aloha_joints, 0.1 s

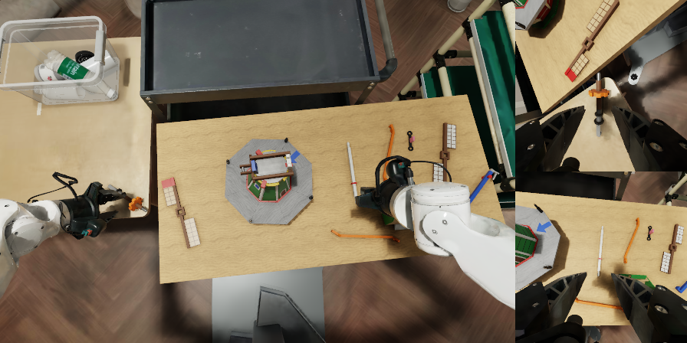R joints -7 -19 -4 -116 138 42 -61, 417 -261 167, 33 -1 -94, 7 -100 4, 39. L joints -14 -19 52 -77 -1 -34 -29, 426 395 73, 25 -34 -91, -80 46 -39, 40. Camera 308 22 861, 24 -1 -97, -4 -100 0
[-0.241, -0.336, 0.909, -1.346, -0.024, -0.585, -0.500, 0.54, -0.117, -0.333, -0.072, -2.023, 2.411, 0.730, -1.073, 0.52]

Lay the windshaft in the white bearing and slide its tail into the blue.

[-0.241, -0.337, 0.909, -1.346, -0.024, -0.585, -0.500, 0.54, -0.139, -0.328, -0.091, -1.919, 2.409, 0.819, -1.015, 0.53]
